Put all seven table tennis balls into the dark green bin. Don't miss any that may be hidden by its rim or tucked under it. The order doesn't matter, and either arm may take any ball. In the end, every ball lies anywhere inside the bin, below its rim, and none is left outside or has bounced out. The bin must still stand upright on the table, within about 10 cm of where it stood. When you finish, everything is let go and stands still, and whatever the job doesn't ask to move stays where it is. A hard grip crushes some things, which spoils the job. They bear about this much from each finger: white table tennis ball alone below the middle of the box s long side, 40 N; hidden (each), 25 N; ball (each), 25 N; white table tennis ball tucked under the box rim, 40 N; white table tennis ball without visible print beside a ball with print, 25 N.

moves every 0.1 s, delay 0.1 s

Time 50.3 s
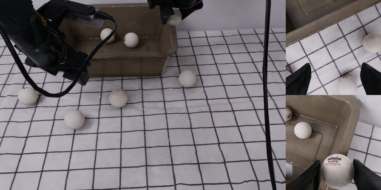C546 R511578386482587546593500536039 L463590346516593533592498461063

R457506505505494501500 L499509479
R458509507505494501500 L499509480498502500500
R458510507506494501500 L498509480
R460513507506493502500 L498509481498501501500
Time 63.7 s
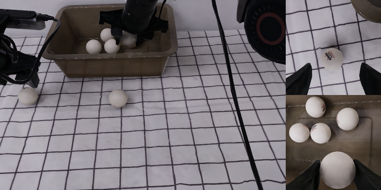C546 R486589380476589539597522510039 L436596349505595532600498490061

R489515502 L498505498
R489514502498502500500 L498505498
R490513500 L498505498
R492510499 L499504498
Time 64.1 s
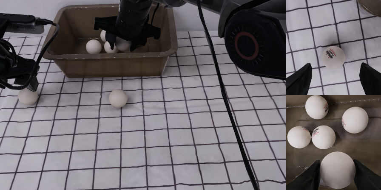C546 R483594382476589539597523507039 L435597349505595532600498490061

R494508498499501500500 L499504499
R495507498 L499504499
R495507499 L499503499
R494508500499500500500 L500504499
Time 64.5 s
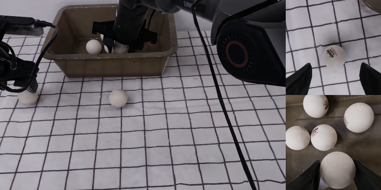C546 R482597382476589538597524505039 L435597348505594533600498490061

R493507500 L500504498
R495504498 L500503499
R497502496 L500503499
R497500495
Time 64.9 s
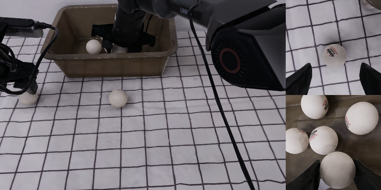C546 R481598383476589539597524505039 L435598348505594533600498490061

R497500496
R497500496
R498500496
R498500496
R499500497
hold
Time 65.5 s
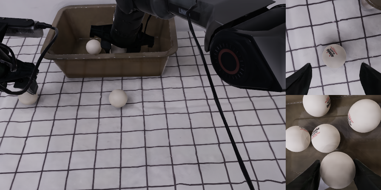C546 R480599382476589538597524505039 L435598348505594533600498491061

hold
hold
hold
R501499500500501500514 L500513505
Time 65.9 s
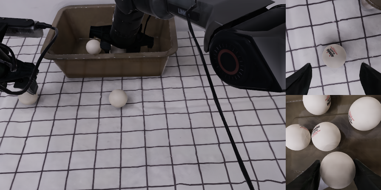C546 R480599382476589538597524505039 L435598348505594533600498491061

R501498500500501500512 L499524510
R501490498501497499506 L500529512499500500495
R501482496502493497500 L501527512500500500495
R501474492503488496500 L502517511501501500492
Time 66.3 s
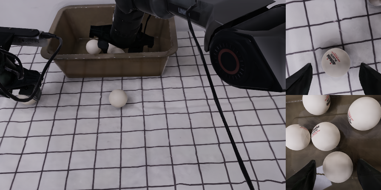C546 R481597382476590538597523507050 L434607349505595531600498491057

R502469489504485495500 L502509511502501500492
R501470486504484495500 L502502509502501500492
R501472483504485495500 L502499507502500500492
R500477480503485495500 L502497506501500500492
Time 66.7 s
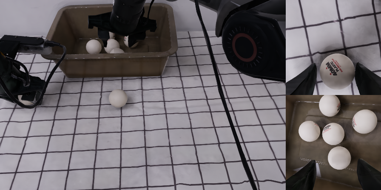C546 R482587379476589539596516523050 L434610351505595531599498490046

R501480477502486496500 L502497506501500500492
R501484476502486496500 L502498505501500500492
R501486475503487496500 L502498504501500500492
R500489476503487497500 L501499503500500500492
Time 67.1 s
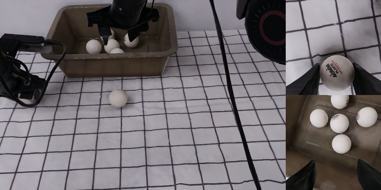C546 R484581371475590536592510537050 L435610352505595532600498490039

R499491476504487498500 L500499502500500500495
R499493477504488498500 L502490502500500500506
R500496478504489498500 L503481501500499500500
R499498479503489498506 L504470503
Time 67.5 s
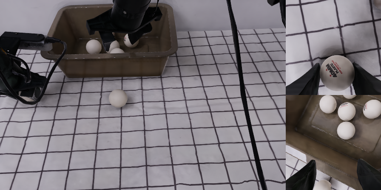C546 R485579362474590536587505549050 L435608352505595531600498491039

R500500479503489498506 L507460505502498500500
R500501480503490498506 L510455507
R499502480503490499500 L511455507502498500500
R499503482503491499500 L513457508
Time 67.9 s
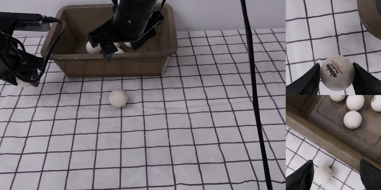C546 R486579355474590535581501558058 L437596356504594533600498494039

R499504483504491499500 L514458509501498500500
R499505484503492499505 L518462513
R499506485503493499505 L521465515501498500500
R499508486502495500500 L526474519501498500500
